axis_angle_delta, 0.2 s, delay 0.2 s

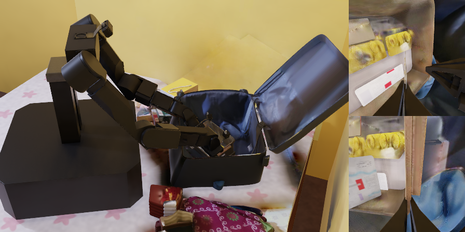R 548 -99 110, 24 26 -94, 45 -88 -13, 4. L 526 -2 126, 49 -56 -66, 1 -76 65, 0. Camera 154 -1482 1318, 12 82 -56, 99 -14 0

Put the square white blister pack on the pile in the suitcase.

right position: 0.0 -0.2 -0.1; rotation: 0.73 -0.68 -0.03 0.3; gripper: 0.0
left position: -0.1 2.5 6.7; rotation: 0.75 0.46 -0.48 11.0; gripper: 0.0
